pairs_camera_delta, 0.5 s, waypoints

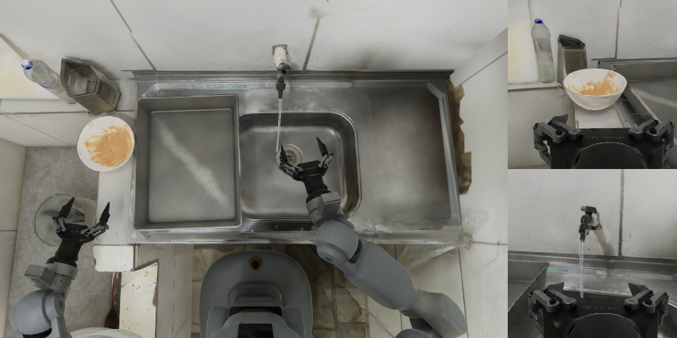R 125 -79 878, -21 -84 50, 98 -19 9, 100. L -455 86 890, 14 -84 52, 99 12 -6, 102. Camera 1423, 0 -18 -98

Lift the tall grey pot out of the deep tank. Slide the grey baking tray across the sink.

R: position x=-54 y=-3 z=+12 rotation rx=-4.3 ry=-1.0 rz=-1.9 grip=-35 | L: position x=-70 y=+33 z=+39 rotation rx=-5.3 ry=-0.8 rz=-6.3 grip=-7
